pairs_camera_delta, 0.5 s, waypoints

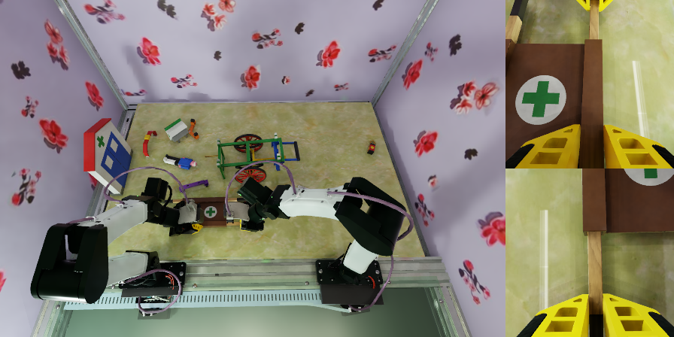R -33 185 842, -48 47 74, -3 -85 52, 10. L -181 185 834, 71 32 62, 5 86 -50, 17. Camera 847, 0 -50 -86

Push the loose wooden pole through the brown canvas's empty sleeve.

R: position x=-20 y=-2 z=+2 rotation rx=+0.8 ry=-0.9 rz=+0.7 grip=-3 | L: grip=-3
